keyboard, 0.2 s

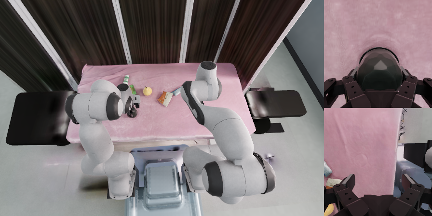R 211 928 542, 2 100 -2, 7 -2 -100, 85. L -241 1197 624, 0 100 1, 7 1 -100, 67. Camera 1233, 0 88 48, 100 0 0

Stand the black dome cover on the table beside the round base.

L> a6 r20 w2 x40
